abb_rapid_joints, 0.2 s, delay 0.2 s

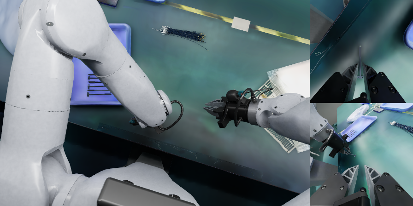R joints -146 67 82 -113 110 -30 34, 294 -124 123, 0 71 -70, 87 -35 -35, 14. L joints -14 -85 56 -119 35 -12 -33, 221 42 15, 0 -1 -100, 73 69 -1, 11. Camera 146 15 855, 15 4 -99, 29 -96 0
T_ROB_R: MoveAbsJ [-146.3,67.1,81.9,-113.0,109.6,-30.1,34.0], vmax, fine, tool0;
T_ROB_R: g_MoveTo 14.3;
T_ROB_L: MoveAbsJ [-13.6,-84.9,56.2,-118.8,35.4,-11.9,-33.1], vmax, fine, tool0;
T_ROB_L: g_MoveTo 10.5;

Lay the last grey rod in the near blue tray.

T_ROB_R: g_MoveTo 14.2;
T_ROB_L: MoveAbsJ [-12.9,-85.2,56.6,-118.3,36.3,-11.9,-32.8], vmax, fine, tool0;
T_ROB_L: g_MoveTo 0.0;
